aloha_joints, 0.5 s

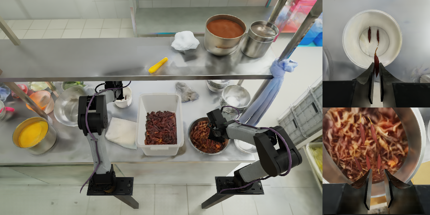R joints 23 86 34 -19 16 41, 244 -225 119, 40 -13 -91, -35 -94 -2, 23. L joints 2 124 78 -1 2 2, 525 315 138, 69 -1 -72, -1 -100 0, 9. Camera -171 48 1087, 54 1 -84, 0 -100 -2
[0.041, 2.164, 1.368, -0.011, 0.033, 0.037, 0.10, 0.397, 1.493, 0.590, -0.328, 0.278, 0.713, 0.27]

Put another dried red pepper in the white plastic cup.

[0.053, 2.248, 1.525, -0.089, 0.040, 0.032, 0.07, 0.405, 1.494, 0.602, -0.346, 0.308, 0.720, 0.27]
